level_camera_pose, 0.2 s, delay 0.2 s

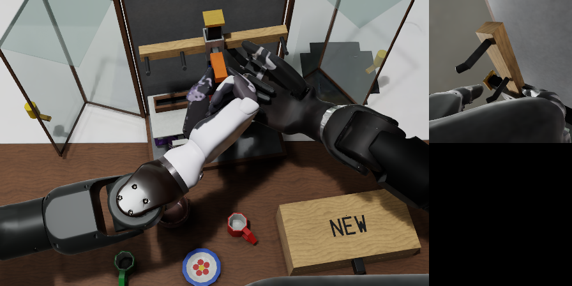R 35 580 454, -54 -65 54, -40 76 51, 45, tips -26 84 165, -28 151 172, -36 102 114, -47 103 106, -63 105 95. L 8 589 419, -17 -9 98, 98 10 18, 15, tips 15 110 153, 13 153 151, 27 113 100, 43 111 100, 65 111 101. Camera 858, 0 89 46, 100 0 0
R509645364446435554460576551045t500500500i500500500m500500500r500500500l500500500 L502647355483491598598510518015t500500500i500500500m500500500r500500500l500500500

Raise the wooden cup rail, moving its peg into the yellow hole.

R509645364446435554460576551043 L502647357483491598598510518000i500501500
